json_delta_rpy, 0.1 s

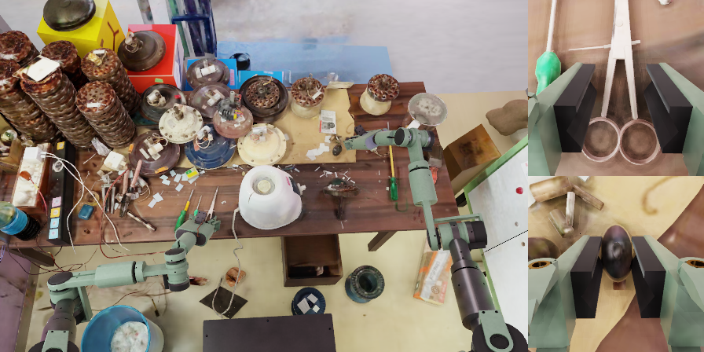R 774 -344 22, 45 23 -86, 46 -89 0, 18. L 499 193 20, 56 -15 -81, -27 -96 0, 31. Camera 63 15 1348, 40 -2 -91, -5 -100 0

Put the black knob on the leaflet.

{"right": {"position": {"x": -0.8, "y": 0.0, "z": 2.9}, "grip": 0.11}, "left": {"position": {"x": -1.8, "y": 1.7, "z": 4.5}, "rotation": {"roll": 0.1, "pitch": 0.2, "yaw": 0.1}, "grip": 0.44}}
